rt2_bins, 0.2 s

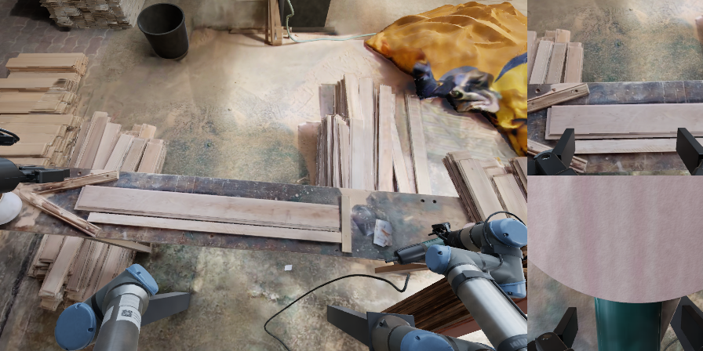R 318 -658 45, 0 0 -100, -95 -33 0, 87. L 375 539 414, 47 -1 -88, -3 -100 0, 87. Camera 154 -26 1013, 38 3 -92, 7 -100 0

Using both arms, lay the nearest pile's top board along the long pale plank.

0 128 128 154 128 128 128 0 128 128 128 128 128 128 0
